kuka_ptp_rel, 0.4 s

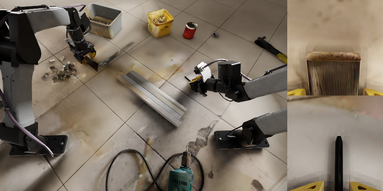R joints 17 88 15 31 -15 -13, 285 -265 12, 60 46 -65, 61 -80 0, 18. L joints -14 140 117 -70 -1 -63, 449 294 13, -4 3 -100, 76 -65 -5, 43. Camera -82 -1 552, 48 -2 -88, -3 -100 1

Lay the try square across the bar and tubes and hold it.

R: PTP_REL {A1 -0.02, A2 -5.61, A3 1.20, A4 -6.70, A5 0.05, A6 0.05}
R: GRIP(18.9)
L: PTP_REL {A1 -0.08, A2 -0.41, A3 2.27, A4 -2.67, A5 -0.18, A6 -0.15}
L: GRIP(43.4)
